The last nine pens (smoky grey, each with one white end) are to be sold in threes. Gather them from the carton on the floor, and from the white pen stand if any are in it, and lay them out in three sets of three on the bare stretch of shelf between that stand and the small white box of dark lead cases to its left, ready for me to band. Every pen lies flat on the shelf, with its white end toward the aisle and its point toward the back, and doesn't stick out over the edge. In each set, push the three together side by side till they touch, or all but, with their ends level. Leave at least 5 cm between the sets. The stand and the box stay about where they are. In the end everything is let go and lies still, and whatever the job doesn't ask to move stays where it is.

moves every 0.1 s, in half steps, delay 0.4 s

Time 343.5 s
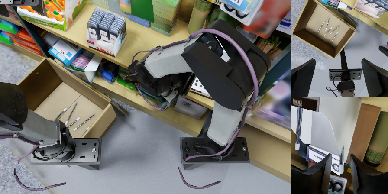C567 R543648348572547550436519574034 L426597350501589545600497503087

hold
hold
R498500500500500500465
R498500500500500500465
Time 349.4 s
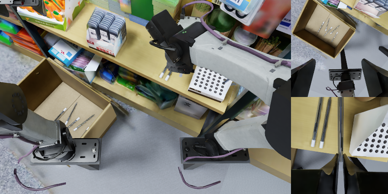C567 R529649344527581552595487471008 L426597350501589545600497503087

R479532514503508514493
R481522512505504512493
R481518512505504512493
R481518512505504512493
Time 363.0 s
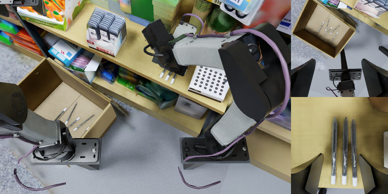C567 R525666359529575559588502453067 L426597350501589545600497503087

R509522487491500495500
R509522487491500495500
R509524487491500495500
R509522487491500495500
R518536474487500491500
R525548463483500490500
R525550463483500490500
R523550466483500490500
R516538476487500491500
R511532485489500493500
R507518491494500497500
R502502498498500498500
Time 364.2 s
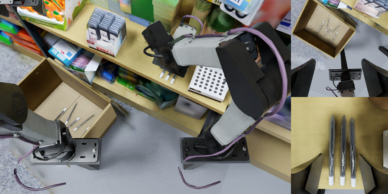C567 R525668358530576557588500453067 L426597350501589545600497503087

R502502498
R502504496
R502504496
R502504498
R502504498
R502504496
R502504496
R502504496
R502504496
R502504498
R502504498
R502504498
R502504498
R502504498498500500489
R500502500500500500489
R500502500500500500479
R500504500500500500485
R502504498498500500477
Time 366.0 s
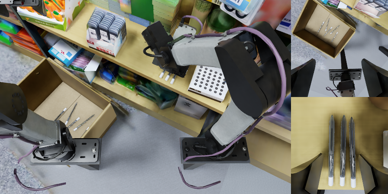C567 R525668358530576557588500453067 L426597350501589545600497503087

R502504498498500498486
R502504498498500498492
R502504498
R502504498
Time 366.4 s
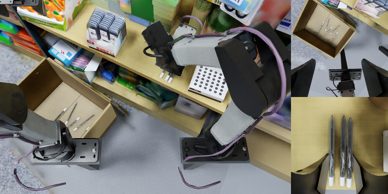C567 R525668358530576557588500453040 L426597350501589545600497502087

R502504498
R502504498500500500493
R500504500500500500493
R502504498500500500495
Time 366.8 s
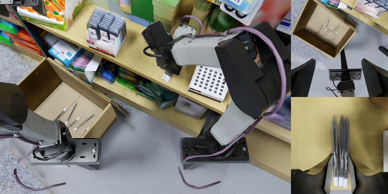C567 R525668358530576558588500453029 L426597350501589545600497502087

R502504498
R502504498
R502504498
R509508491496500498500
R517512484496502496500
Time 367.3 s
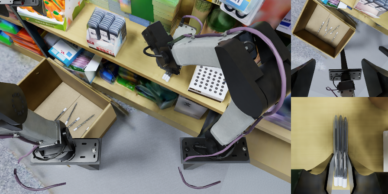C567 R525668358530576558588500453024 L426597350501589545600497502087

R520504482498502498500
R526496481500504500500
R534498477
R538498474500506500500
R532502475
R528504477498504498500
R519508484
R513510489496502496500
R511510489
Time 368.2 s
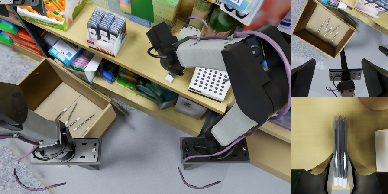C567 R528668357532576557587501451024 L426597350501589545600497502087

R509510489
R509510489
R509510491
R509508491
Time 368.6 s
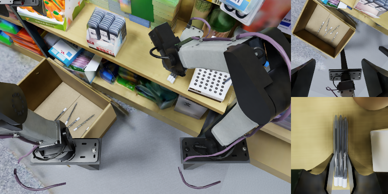C567 R530668356533576557587500450024 L426597350501589545600497502087

R509510491
R509510491
R509510489
R509510489
R509510489
R509510489
R509510489
R509510491
R507508491496500498521
R507508491496500498521
R507508491496500498514
R505508491
R505508491
R505508489
R500480500507500505500
